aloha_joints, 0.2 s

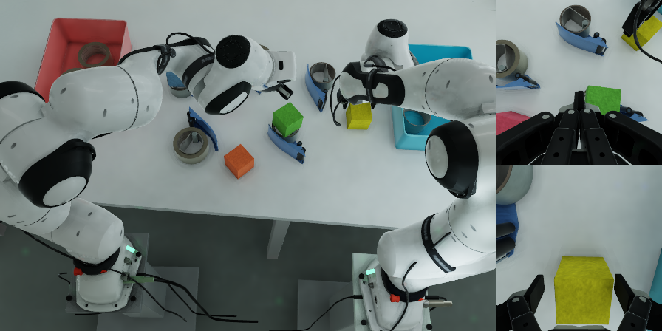R joints 7 1 6 -138 -1 140 10, 476 -289 52, -1 0 -100, 9 -100 0, 82. L joints -23 -6 -29 -133 4 158 -10, 426 -46 197, 37 -33 -87, -66 -75 0, 0. Camera -246 -4 1195, 40 2 -92, 8 -100 1
[-0.395, -0.097, -0.498, -2.314, 0.073, 2.761, -0.171, 0.00, 0.118, 0.017, 0.098, -2.405, -0.018, 2.440, 0.167, 0.94]

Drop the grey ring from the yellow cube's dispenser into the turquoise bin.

[-0.394, -0.090, -0.500, -2.306, 0.080, 2.760, -0.176, 0.00, 0.119, -0.041, 0.100, -2.312, -0.008, 2.248, 0.151, 0.92]
